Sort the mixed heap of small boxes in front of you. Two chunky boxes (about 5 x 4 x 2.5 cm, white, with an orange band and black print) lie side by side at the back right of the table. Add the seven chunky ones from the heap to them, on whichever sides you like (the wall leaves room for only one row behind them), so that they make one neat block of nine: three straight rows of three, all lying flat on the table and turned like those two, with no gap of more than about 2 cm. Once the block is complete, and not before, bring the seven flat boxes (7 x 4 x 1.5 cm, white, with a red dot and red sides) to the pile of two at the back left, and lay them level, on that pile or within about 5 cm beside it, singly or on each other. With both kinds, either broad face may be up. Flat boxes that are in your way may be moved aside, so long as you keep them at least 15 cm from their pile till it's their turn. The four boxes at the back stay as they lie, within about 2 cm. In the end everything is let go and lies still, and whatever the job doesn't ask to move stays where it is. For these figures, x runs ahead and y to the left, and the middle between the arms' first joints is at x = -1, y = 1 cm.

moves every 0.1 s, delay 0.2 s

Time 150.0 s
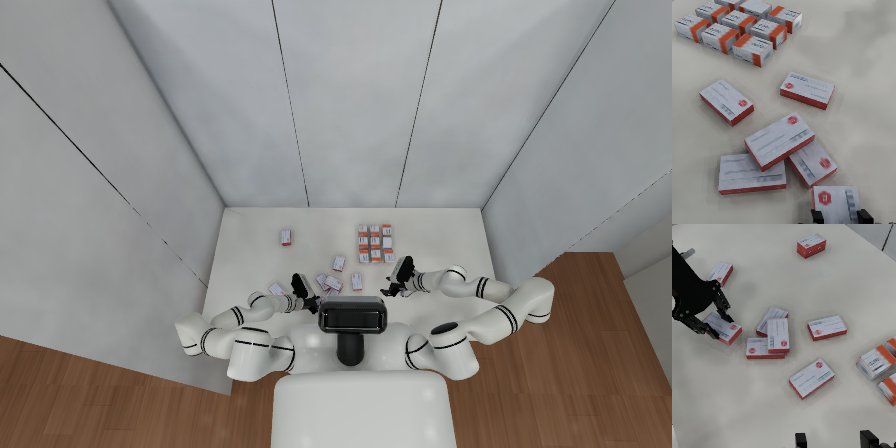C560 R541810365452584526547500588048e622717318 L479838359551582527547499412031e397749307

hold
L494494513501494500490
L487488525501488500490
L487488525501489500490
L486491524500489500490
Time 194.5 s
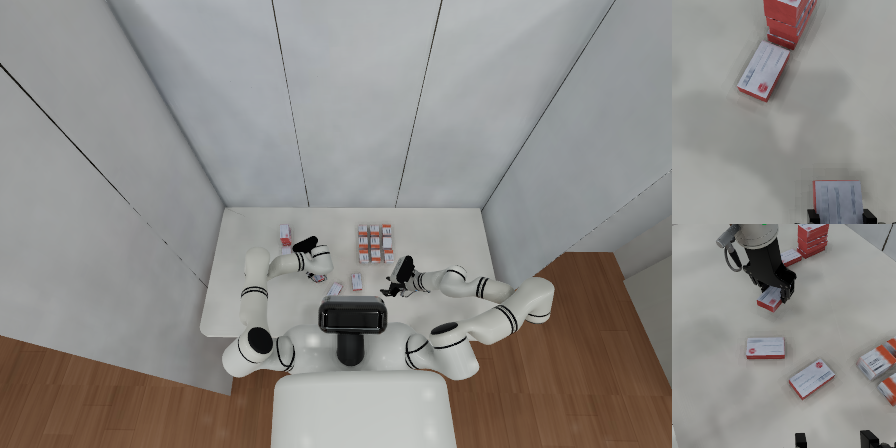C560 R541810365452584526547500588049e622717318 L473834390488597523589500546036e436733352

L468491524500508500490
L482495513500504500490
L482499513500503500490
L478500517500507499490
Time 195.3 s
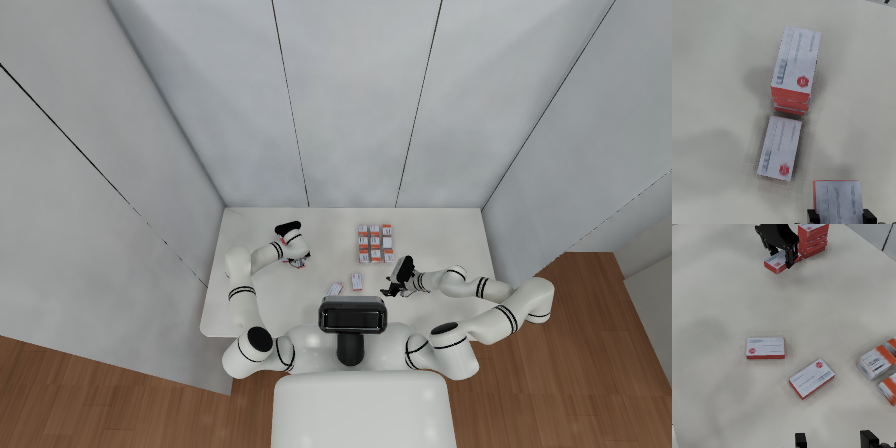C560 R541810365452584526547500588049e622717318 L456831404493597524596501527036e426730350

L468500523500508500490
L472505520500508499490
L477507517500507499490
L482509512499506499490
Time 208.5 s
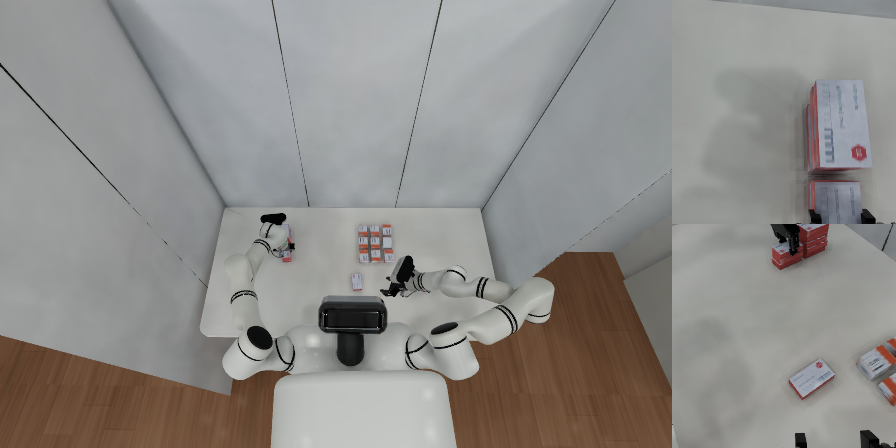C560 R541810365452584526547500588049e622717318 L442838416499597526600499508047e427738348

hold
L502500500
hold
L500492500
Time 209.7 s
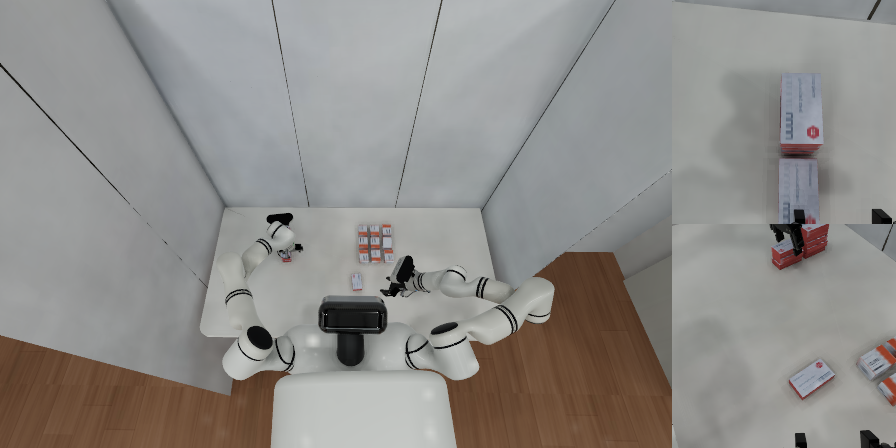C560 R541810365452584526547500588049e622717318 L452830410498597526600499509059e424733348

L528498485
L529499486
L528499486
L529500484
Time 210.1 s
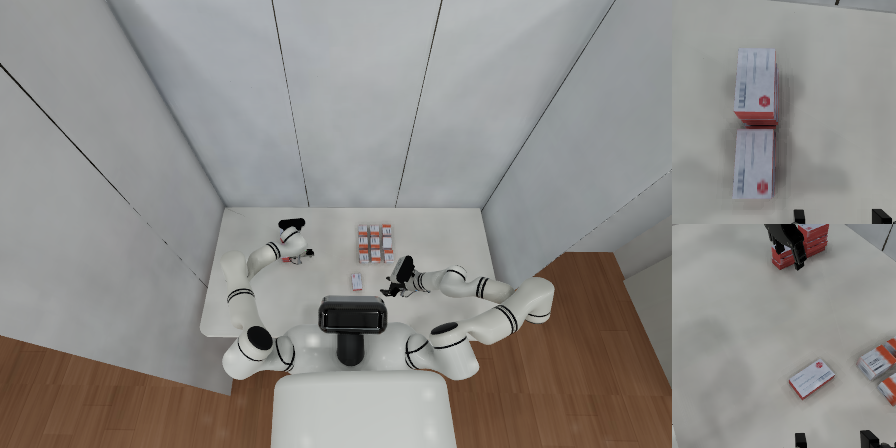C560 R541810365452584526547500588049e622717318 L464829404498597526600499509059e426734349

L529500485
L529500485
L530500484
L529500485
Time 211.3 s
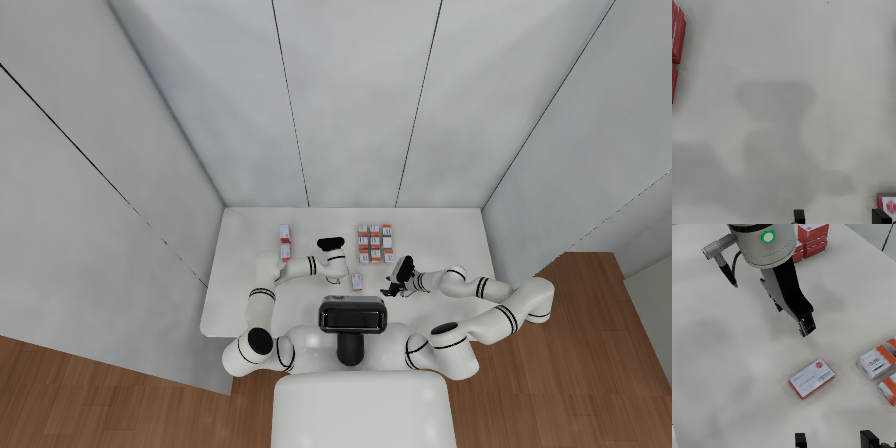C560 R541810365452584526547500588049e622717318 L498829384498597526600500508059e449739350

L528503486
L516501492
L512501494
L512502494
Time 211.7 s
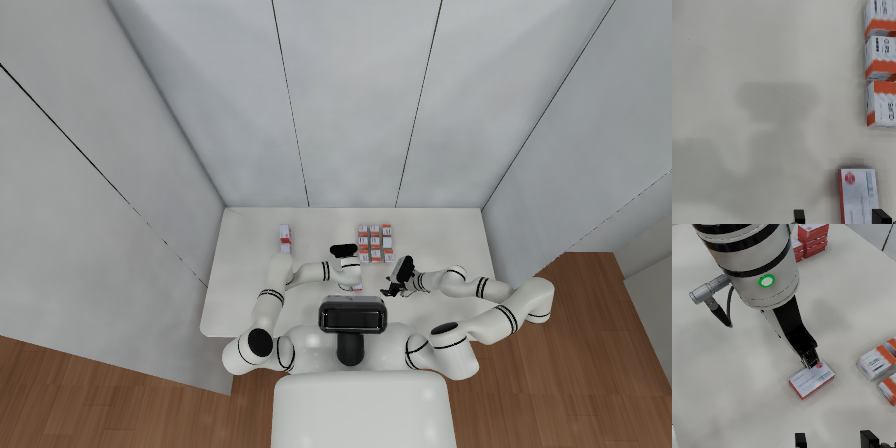C560 R541810365452584526547500588049e622717318 L508830378499597525600500507059e458740349

L515502493e514494500
L512502495e512492501
L510501496
L508501496
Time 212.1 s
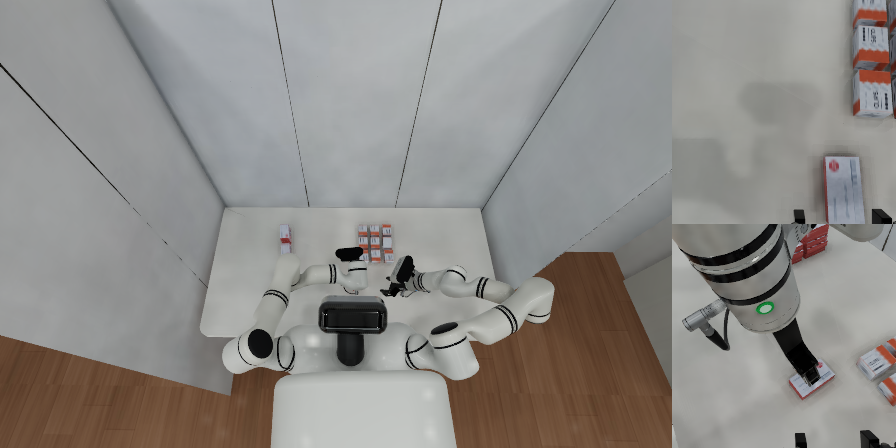C560 R541810365452584526547500588049e622717318 L513831376498597526600500508059e463739348

L507501497
L506501497
L506501497e506492502
L507501497e507491502
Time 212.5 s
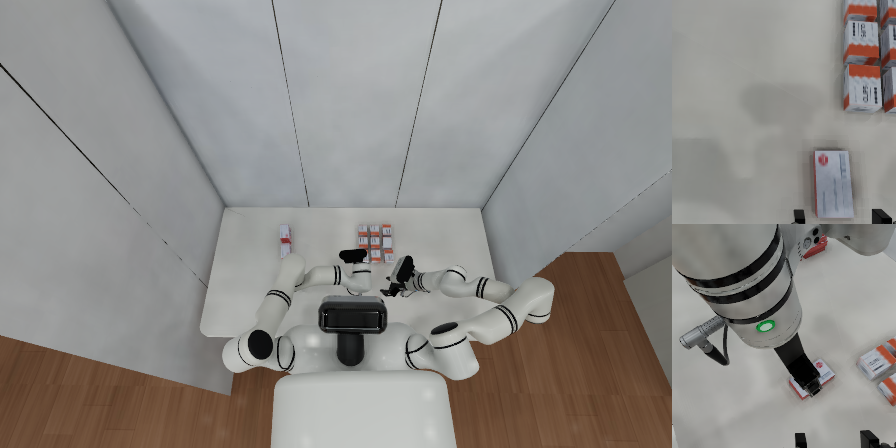C560 R541810365452584526547500588049e622717318 L515832374498597526600500508059e466738348

L505499500
L502500500
hold
hold
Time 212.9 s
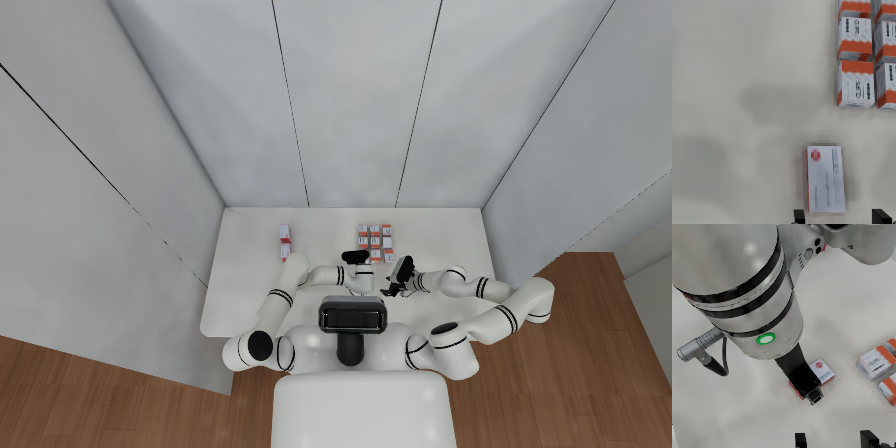C560 R541810365452584526547500588049e622717318 L517832373498597526600500508059e468737348

hold
L500510508
L499520517
L497523518
L498522514
L499520510
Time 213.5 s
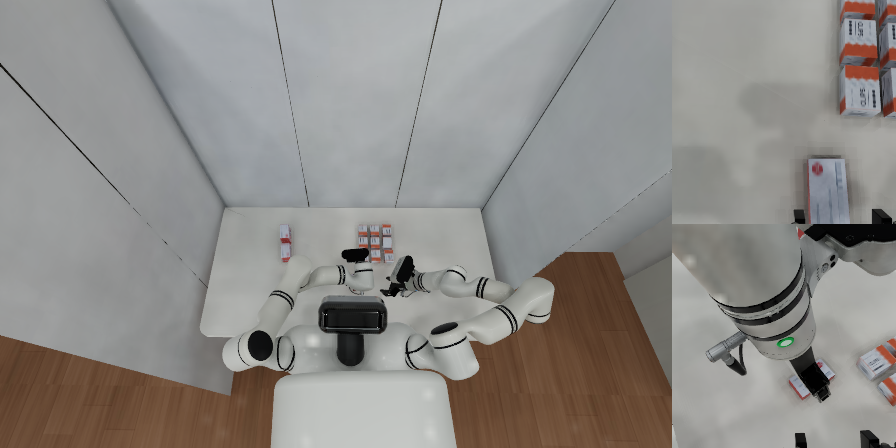C560 R541810365452584526547500588049e622717318 L516838379498597526600500507059e470739346

L500517506
L501512502e507500497
L501508501e505498499
L502502502501501499462
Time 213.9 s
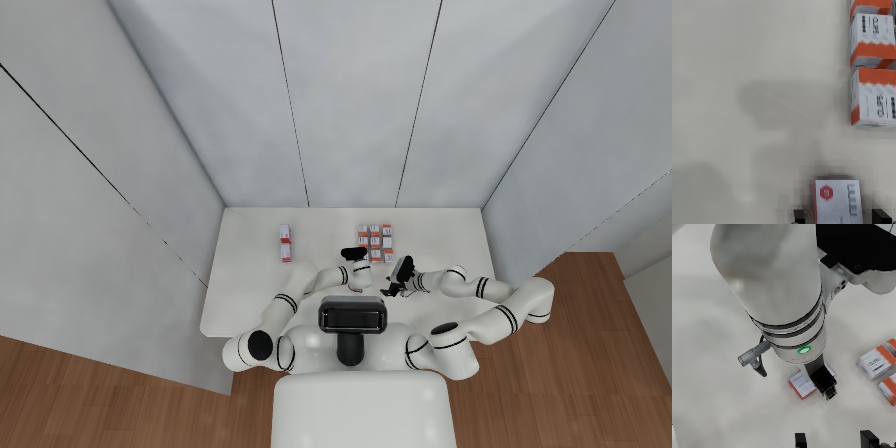C560 R541810365452584526547500588049e622717318 L516845382498597526600500508059e472741343

L501501501500501500462
L499500501500500500473
L500500500500499500486
L499500500500500500486
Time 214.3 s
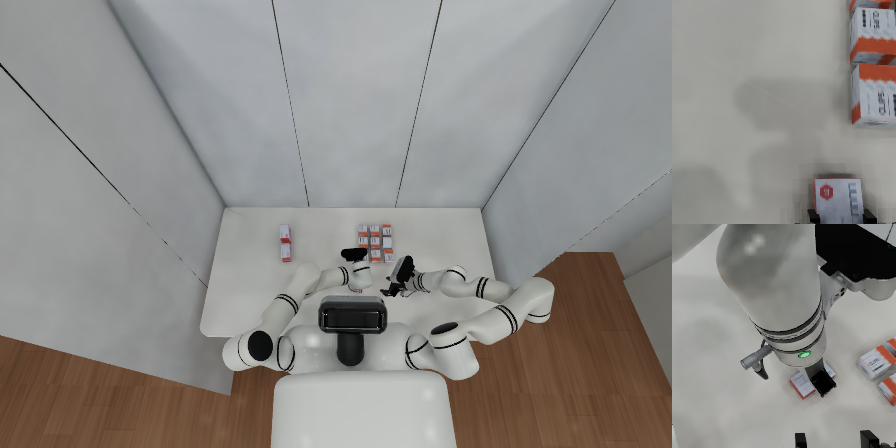C560 R541810365452584526547500588049e622717318 L516845383499597526600499507036e473741343

L499500501500500500486
L499495501
L499490501
L499483501
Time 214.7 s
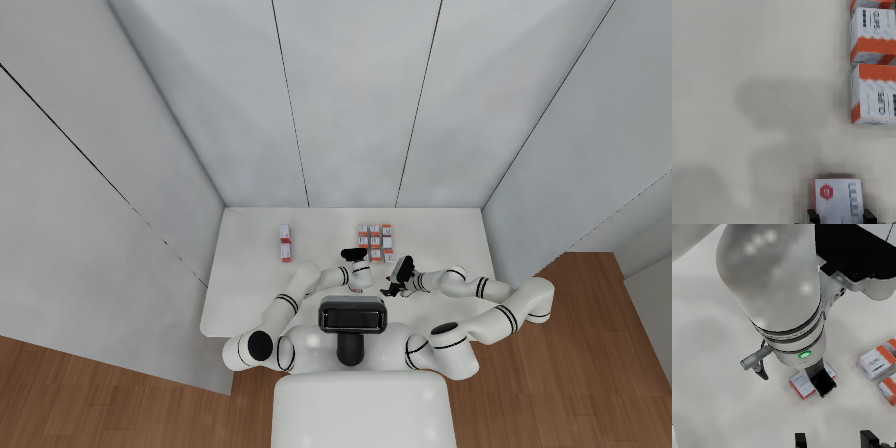C560 R541810365452584526547500588049e622717318 L516845383499597526600499507036e473740344

L500478501
L500486501
L500495501
Le502495501
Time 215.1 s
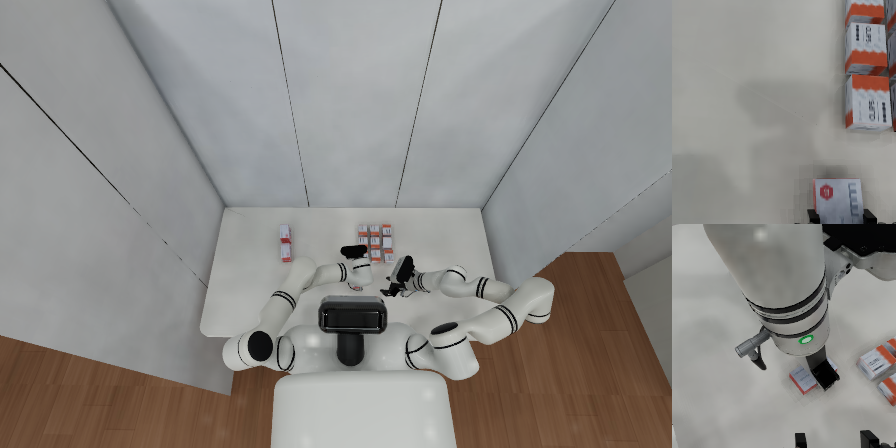C560 R541810365452584526547500588049e622717318 L516839383499597526600499507036e471737346

hold
L501499501
hold
hold
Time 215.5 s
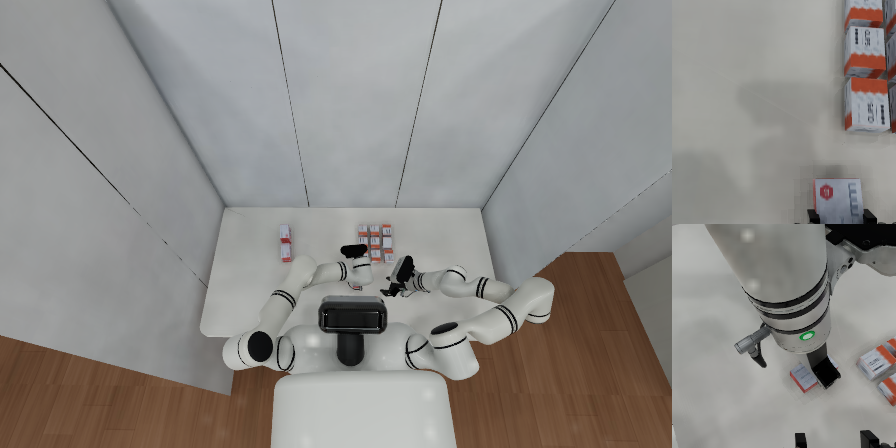C560 R541810365452584526547500588049e622717318 L516838383499597526600499507036e471736347

hold
hold
hold
hold
L489492505
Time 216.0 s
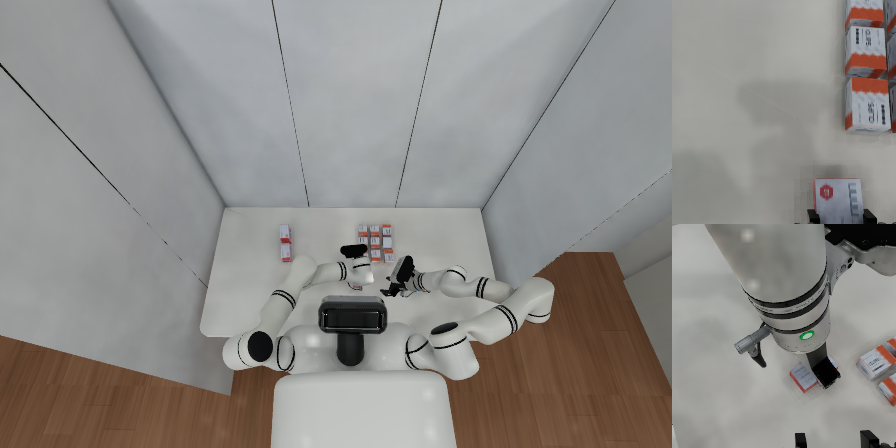C560 R541810365452584526547500588049e622717318 L516839383499597526600499507037e470735347

L476485510
L467484515
L466486515
L466488513
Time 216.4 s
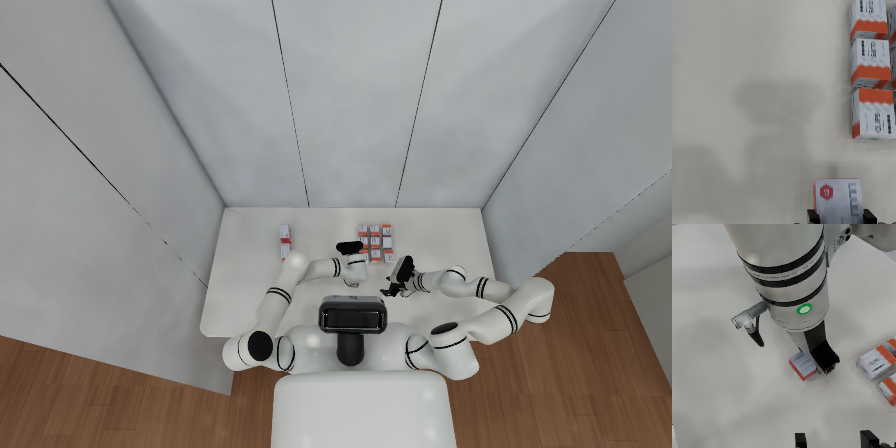C560 R541810365452584526547500588049e622717318 L508833387499597526600499507037e462732351

L465490513
L465493513
L464494513
L465495513
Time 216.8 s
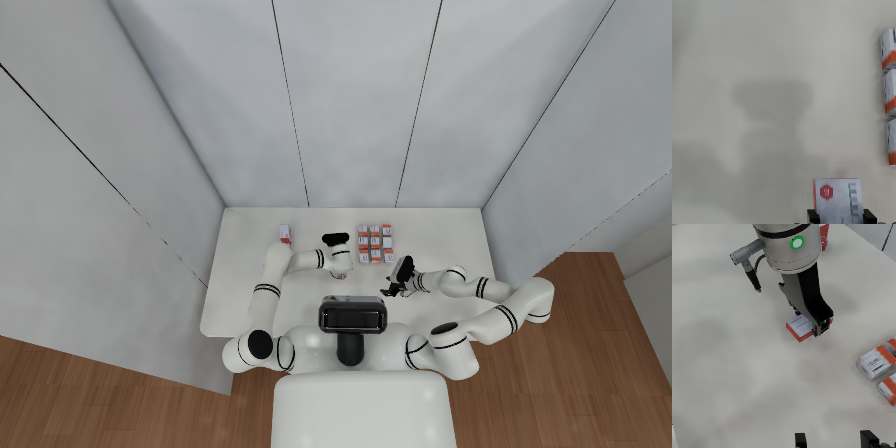C560 R541810365452584526547500588049e622717318 L497829392499597526600499507037e451729354

L466497513
L465499513
L466499513
L466498513
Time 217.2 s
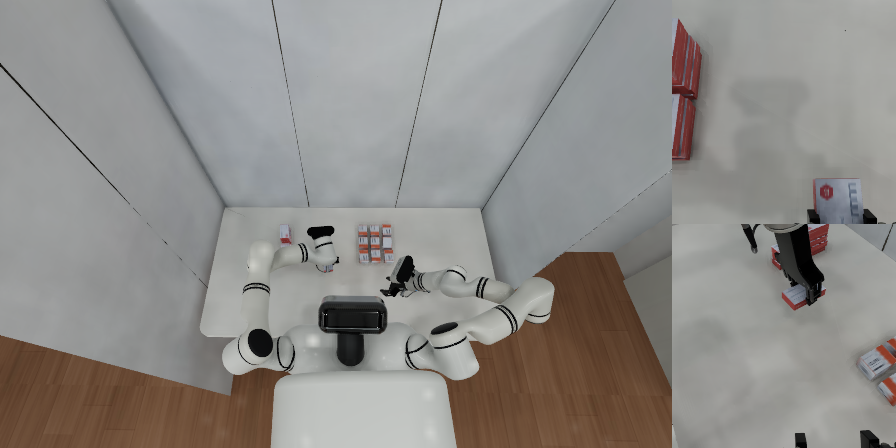C560 R541810365452584526547500588049e622717318 L484828398499597526600499507037e441727354

L466498514
L466499514
L466499513
L466498513
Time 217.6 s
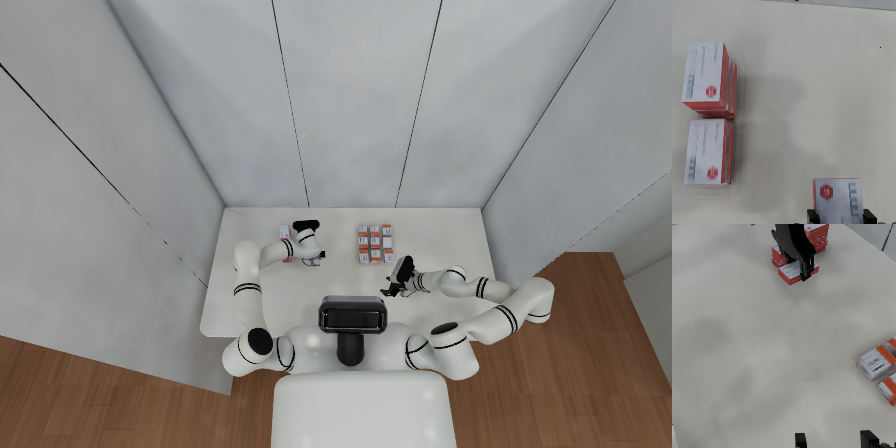C560 R541810365452584526547500588049e622717318 L470827404499597526600500506037e432725353

L466498513
L466498513
L466498513
L466498513
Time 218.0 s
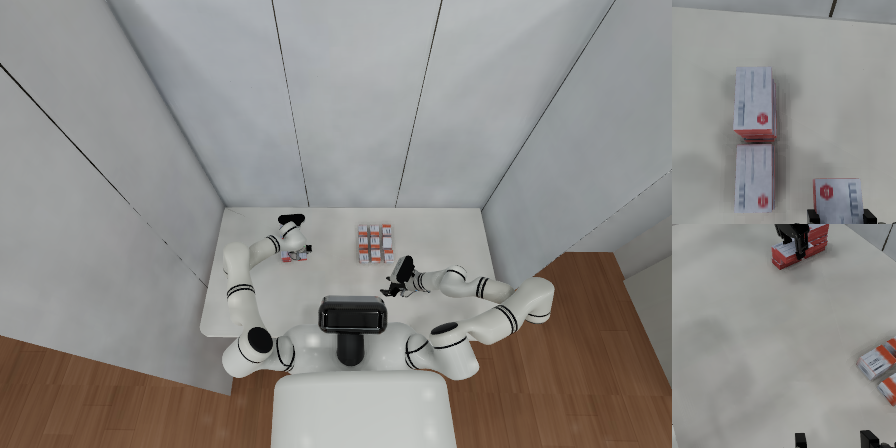C560 R541810365452584526547500588049e622717318 L457826410499597526600500506037e426725352

L469502511500498500490
L473505510
L478506508
L487504504
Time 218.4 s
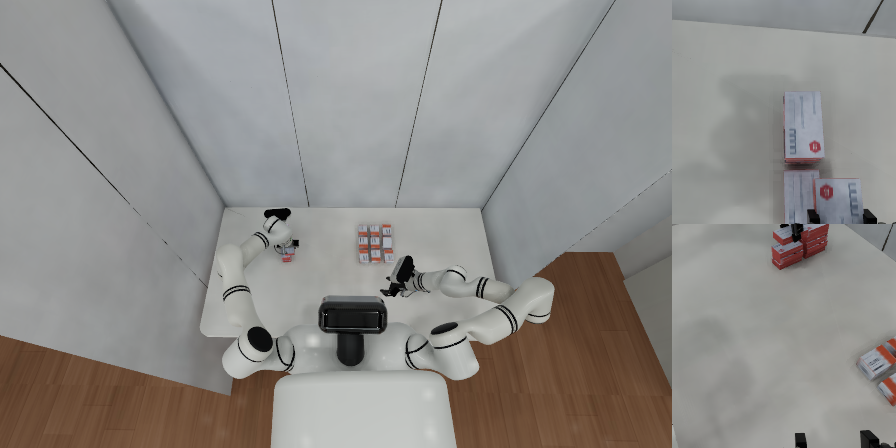C560 R541810365452584526547500588049e622717318 L443826416498596526600500507037e422726350

L495509500
L500513499
L501514498
L500511499
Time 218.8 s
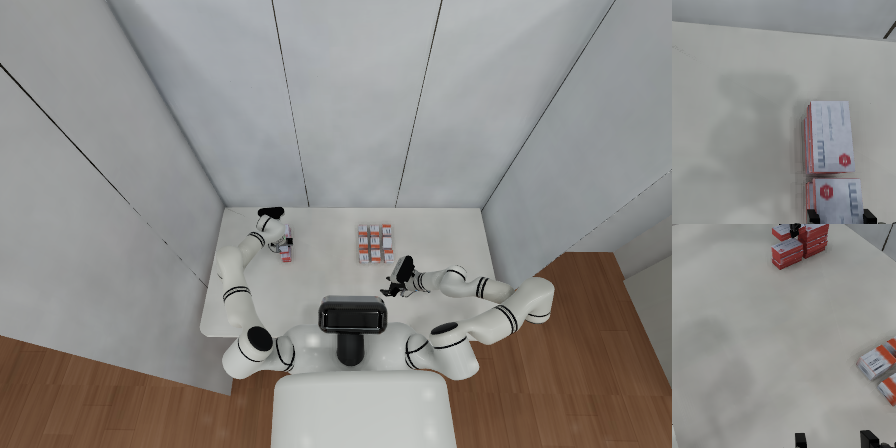C560 R541810365452584526547500588049e622717318 L441829417498596526600500508037e423728350

L499509499
L500508499
L500506498
L500506498
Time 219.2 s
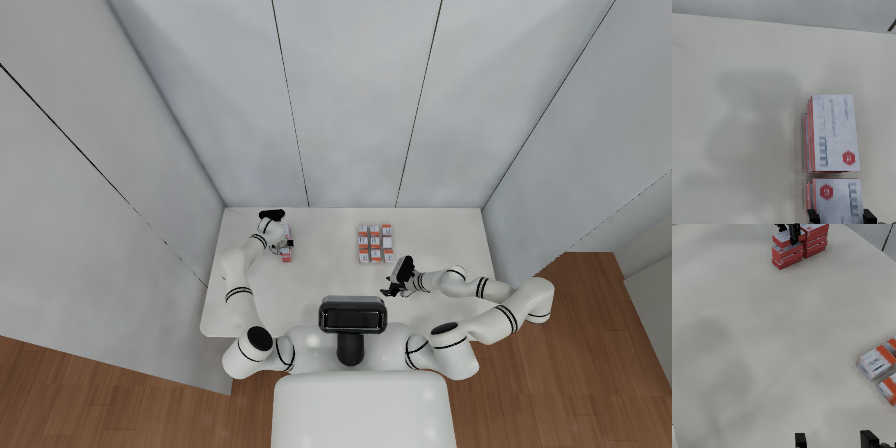C560 R541810365452584526547500588049e622717318 L441832417498596526600500508037e424730350

L499507499
L499507499
L500505499
L500503499
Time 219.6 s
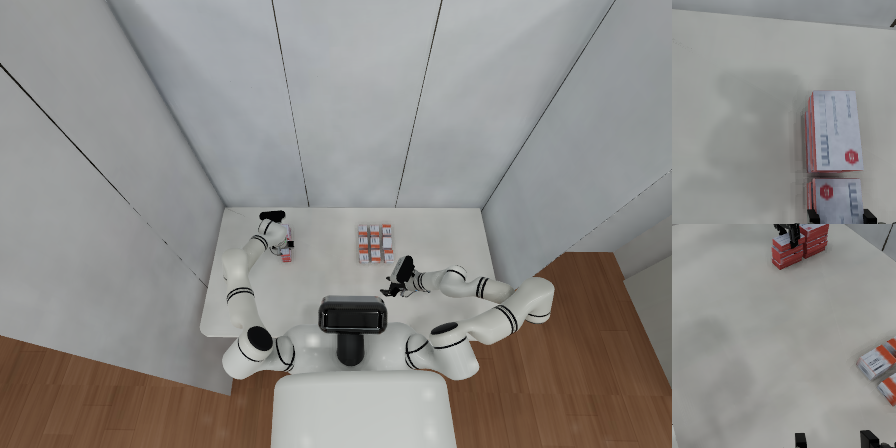C560 R541810365452584526547500588049e622717318 L441834417498596526600500508037e425731350

hold
hold
hold
hold
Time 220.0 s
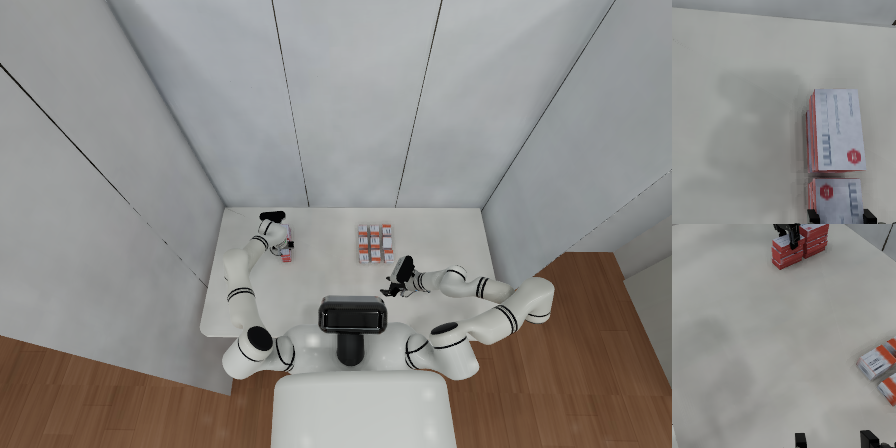C560 R541810365452584526547500588049e622717318 L441834417498596526600500508037e425732350

hold
L500500499499500500515
L500500499500500500515
L501500499500500500512
hold
L498500500
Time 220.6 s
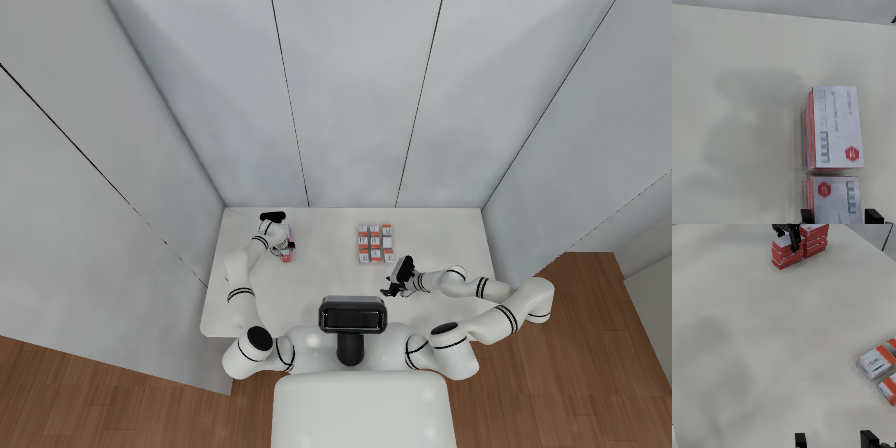C560 R541810365452584526547500588049e622717318 L442835416499597526600499508050e425732350

hold
hold
L500492500
L500484500
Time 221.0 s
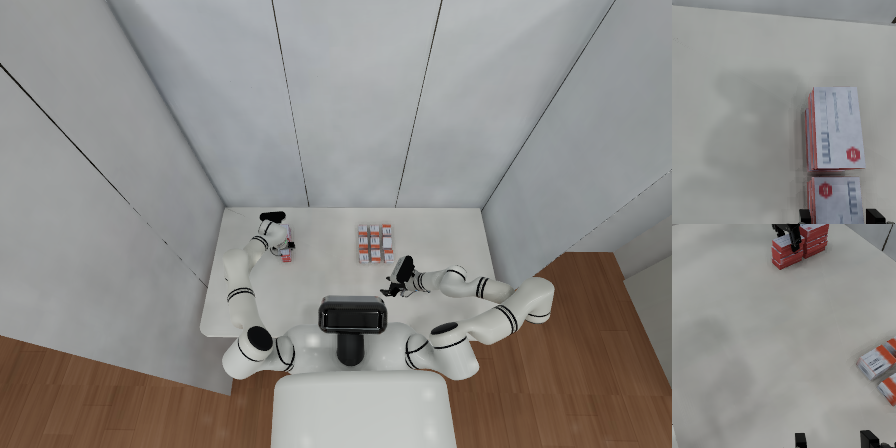C560 R541810365452584526547500588049e622717318 L441835417498597526600500508050e425731349

L499474498500500500510
L500470494500500500510
L499465490501500501507
L499462486
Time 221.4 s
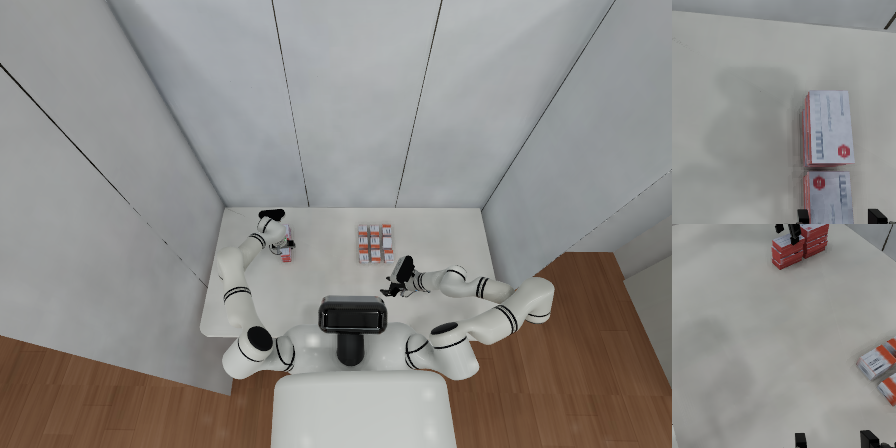C560 R541810365452584526547500588049e622717318 L442824414499597525600499509058e419724349

L499460484
L499460484
L499476492
L499492499
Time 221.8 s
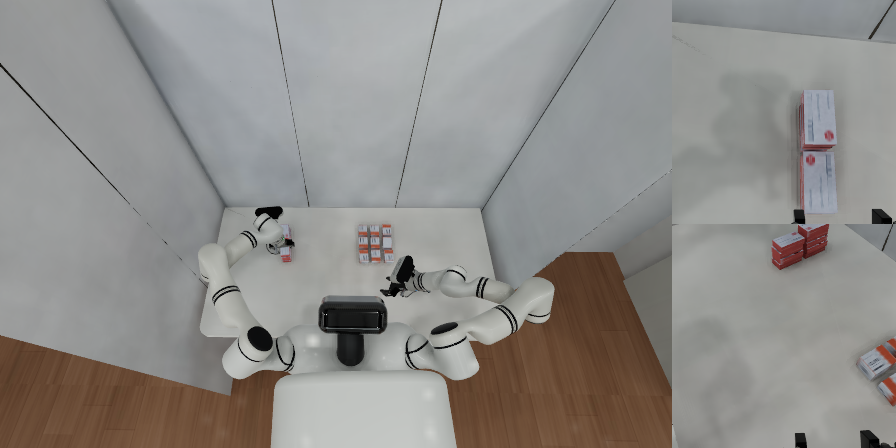C560 R541810365452584526547500588049e622717318 L442811408498597526600500508059e413716347

hold
hold
hold
hold
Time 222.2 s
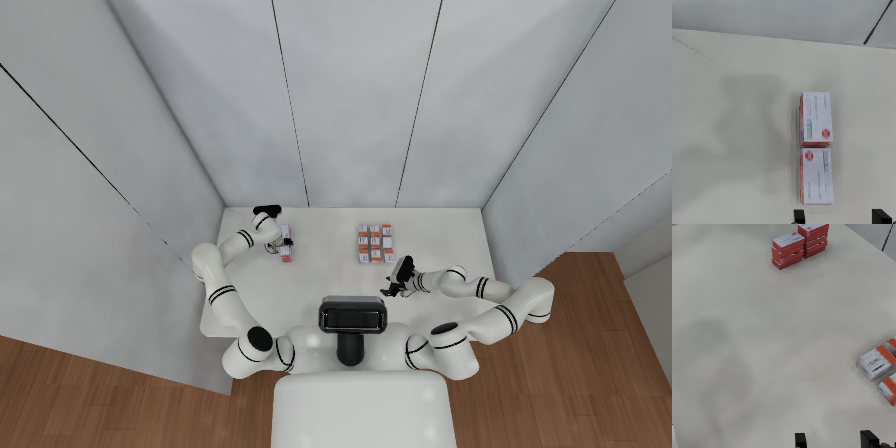C560 R541810365452584526547500588049e622717318 L442809407498597526600500508059e411713346

hold
hold
hold
hold
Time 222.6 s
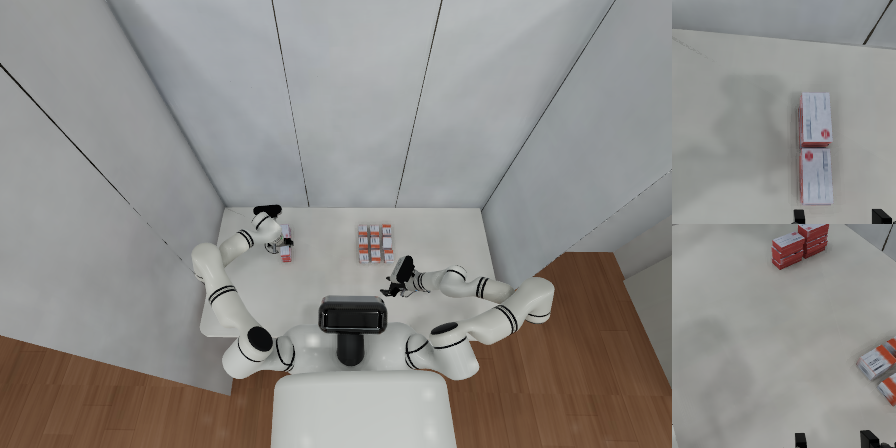C560 R541810365452584526547500588049e622717318 L442809407498597526600500508059e412713346

hold
hold
hold
hold
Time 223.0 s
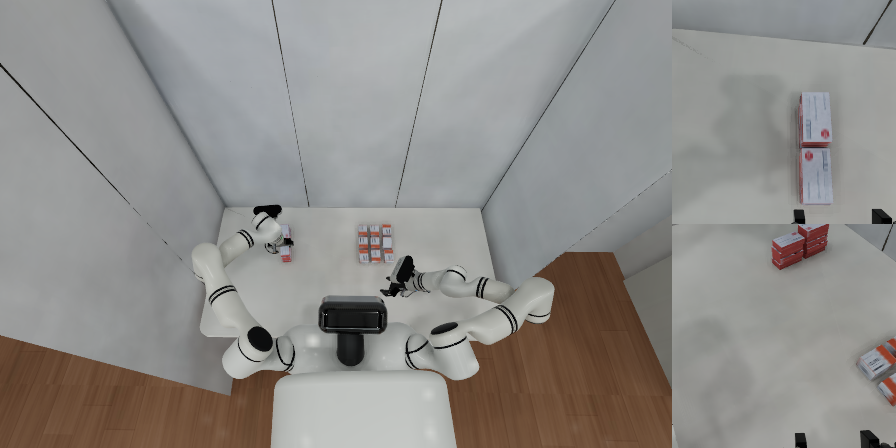C560 R541810365452584526547500588049e622717318 L442809407498597526600500508059e412713346

done
